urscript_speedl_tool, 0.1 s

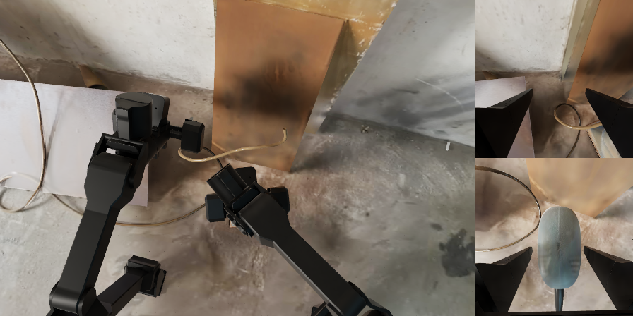R 20 770 181, -3 93 38, 99 -1 10, 86. L -147 628 335, 19 63 75, 97 -1 -23, 86. Camera 912, 0 94 35, 100 0 0

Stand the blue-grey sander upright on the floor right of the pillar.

speedl(in_tool([0.002, -0.001, 0.024, 0.00, 0.00, 0.00]), a=5) # right
rq_move(0) # right
speedl(in_tool([0.000, 0.000, 0.000, 0.00, 0.00, 0.00]), a=5) # left
rq_move(0) # left
